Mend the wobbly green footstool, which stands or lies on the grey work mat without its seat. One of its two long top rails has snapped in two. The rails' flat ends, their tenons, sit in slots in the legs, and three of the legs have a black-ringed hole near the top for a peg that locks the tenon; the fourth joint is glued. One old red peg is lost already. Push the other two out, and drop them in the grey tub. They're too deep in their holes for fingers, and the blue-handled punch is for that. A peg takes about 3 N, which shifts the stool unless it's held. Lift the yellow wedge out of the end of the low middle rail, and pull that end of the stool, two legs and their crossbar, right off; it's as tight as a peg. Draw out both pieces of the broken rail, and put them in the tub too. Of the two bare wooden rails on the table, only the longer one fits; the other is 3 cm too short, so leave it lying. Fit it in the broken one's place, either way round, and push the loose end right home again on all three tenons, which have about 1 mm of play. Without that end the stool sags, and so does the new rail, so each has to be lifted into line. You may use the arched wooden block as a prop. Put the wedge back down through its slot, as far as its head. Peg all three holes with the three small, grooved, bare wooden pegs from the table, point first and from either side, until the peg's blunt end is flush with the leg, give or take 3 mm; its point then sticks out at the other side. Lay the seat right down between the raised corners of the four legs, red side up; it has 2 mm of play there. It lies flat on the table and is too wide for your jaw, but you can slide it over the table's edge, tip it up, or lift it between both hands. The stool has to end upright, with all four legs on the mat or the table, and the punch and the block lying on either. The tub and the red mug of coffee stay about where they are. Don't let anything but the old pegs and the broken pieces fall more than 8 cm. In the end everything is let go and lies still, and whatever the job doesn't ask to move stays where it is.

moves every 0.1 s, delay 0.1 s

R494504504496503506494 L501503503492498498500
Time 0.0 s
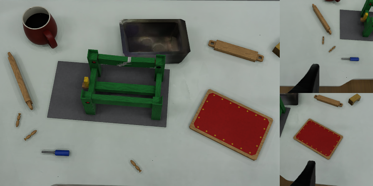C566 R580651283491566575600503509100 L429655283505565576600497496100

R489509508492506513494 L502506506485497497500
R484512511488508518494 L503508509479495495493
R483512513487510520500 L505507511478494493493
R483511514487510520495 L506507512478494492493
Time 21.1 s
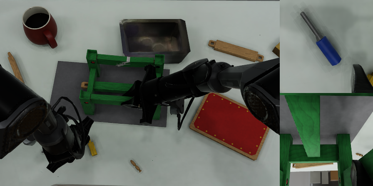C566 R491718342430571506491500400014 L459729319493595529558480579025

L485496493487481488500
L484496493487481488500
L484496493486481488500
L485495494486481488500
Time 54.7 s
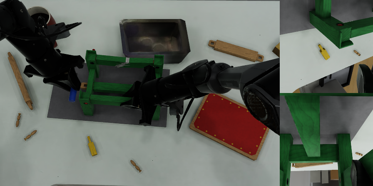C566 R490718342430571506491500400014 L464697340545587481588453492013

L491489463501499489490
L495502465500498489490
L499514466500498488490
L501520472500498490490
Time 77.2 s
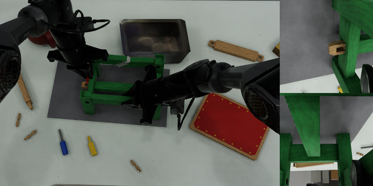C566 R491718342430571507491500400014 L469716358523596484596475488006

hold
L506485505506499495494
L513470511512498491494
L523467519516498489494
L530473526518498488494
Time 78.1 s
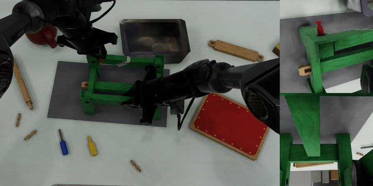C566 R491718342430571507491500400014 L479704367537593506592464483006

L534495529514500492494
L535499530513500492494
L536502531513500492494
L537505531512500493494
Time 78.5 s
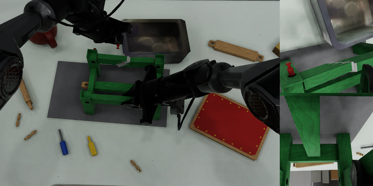C566 R491718342430571507491500400014 L490701376545587519588460477006

L537508532512500493494
L536509531511500494494
L535515530511500494495
L533519528510500495495
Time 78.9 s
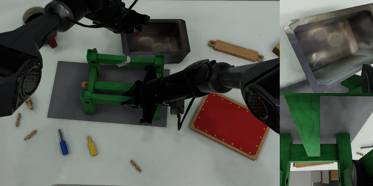C566 R491718342430571507491500400014 L501703386551581529585457471006

L530521526509500495495
L520517517506499497495
L513518511503499498495
L508520507
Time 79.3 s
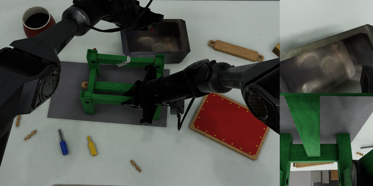C566 R491718342430571507491500400014 L509709393554576535583456466006

L506521506
L505521504
L505518503
L505514503
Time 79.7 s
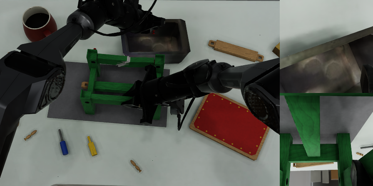C566 R491718342430571507491500400014 L510714394554576535583456467006

L505511503
L504510503
L503511503
L502511502
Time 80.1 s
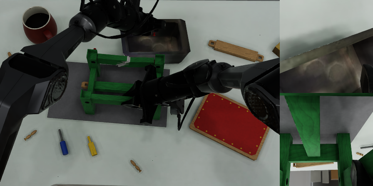C566 R491718342430571507491500400014 L511717394555576535583456466006

L502510502
L502508502
L502506502502499499518
L501505502502499499518
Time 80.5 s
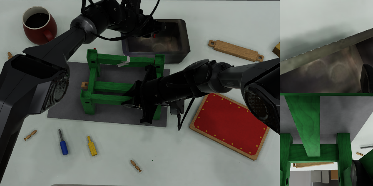C566 R491718342430571507491500400014 L511719394555576535583456466008

L501505502501499499513
L501505500
L500506500
L500505500
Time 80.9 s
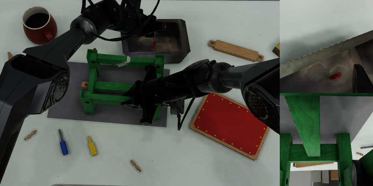C566 R491718342430571507491500400014 L511719395555575536583456466022

L500503500
L500502500
hold
hold
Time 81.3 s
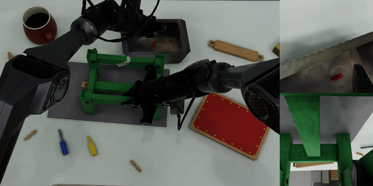C566 R491718342430571507491500400014 L511720395555575536583455467022

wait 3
L500488499
L500476498
L481464493494499503500
L463456488488498506500
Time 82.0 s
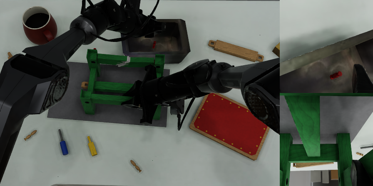C566 R491718342430571507491500400014 L511718394555575536583455467022

L452464486485497508500
L447477486485496508500
L449488485486496508500
L463495487489498506500
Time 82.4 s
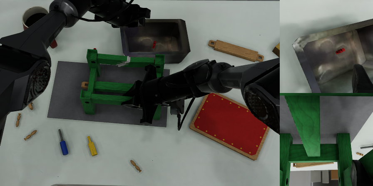C566 R491718342430571507491500400014 L498707391548583526587457476022

L466497486489499506500
L463498485489499506500
L458499484488498506500
L464498487490498505500
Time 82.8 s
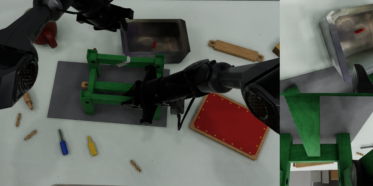C566 R491718342430571507491500400014 L487707387543589517590460482022

L469501489491498505500
L473503490492499504500
L477504491493499504500
L479504492494499504500
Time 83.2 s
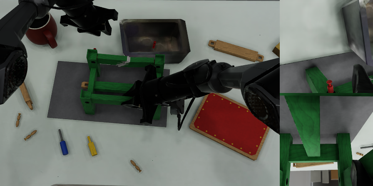C566 R491718342430571507491500400014 L478708384539592510592463487022

L482505493494499503500
L485505494495499503500
L487505494495499502500
L487504495496499502500
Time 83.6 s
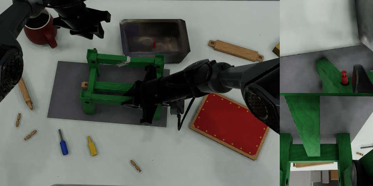C566 R491718342430571507491500400014 L473709383536593506593464489022

L487504495496500502500
L487504496496500503500
L489504496497500502500
L492502497
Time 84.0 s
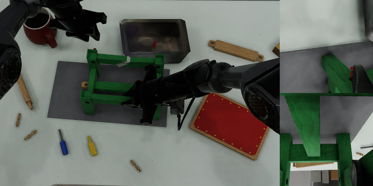C566 R491718342430571507491500400014 L471710382535594503593465491022

L494501498
L495501498
L496501498
L496501498
L496500498
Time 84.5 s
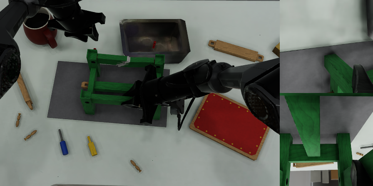C566 R491718342430571507491500400014 L470710382535594503593466491022

L497500498
L498500499
hold
hold
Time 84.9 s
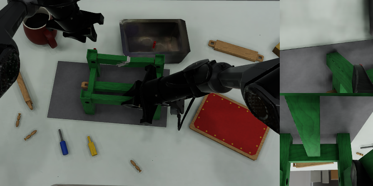C566 R491718342430571507491500400014 L469710381534594502594466491022

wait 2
L505508498498500500500
L508514497497501500500
L509514497
L510514496
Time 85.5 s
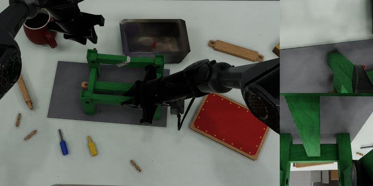C566 R491718342430571507491500400014 L469713381534594500594466492022

L510511497499501500500
L509511499499501500500
L508511498
L507508500499501500500
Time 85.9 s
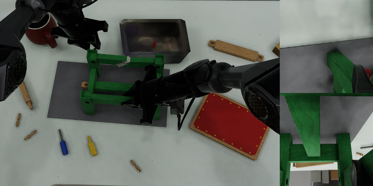C566 R491718342430571507491500400014 L471717379533594497594466492022

L506505500
L506504499
L506504496
L506505495
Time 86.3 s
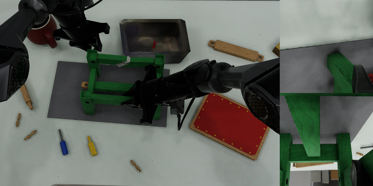C566 R491718342430571507491500400014 L471719379533594496594466493022

L505503496
L505500498
L505499498500501499477
L505499498500501499477
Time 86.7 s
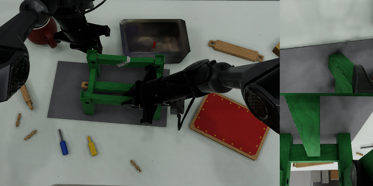C566 R491718342430571507491500400014 L471720378533594497594467493016

L505499498500501499490
L504499498500501500494
L504499498500501500494
L504499498500501499494
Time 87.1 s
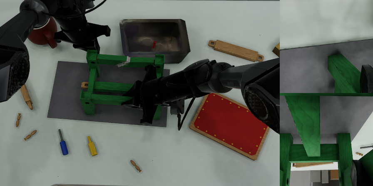C566 R491718342429571506491500400014 L472720378533594497594467493007

L503499498
L503500498
L503500498
L503500498
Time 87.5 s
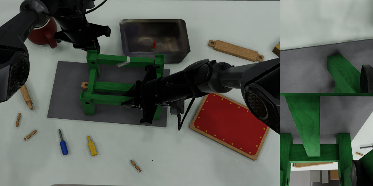C566 R491718342429571506491500400014 L472720378533594497594467492007

L502500498
L502500498
L502500498
L502500499
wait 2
L499499502501500500494
L498498505503499500494
L498497508505499500494
L497496511507500500494
L497494513506500500494
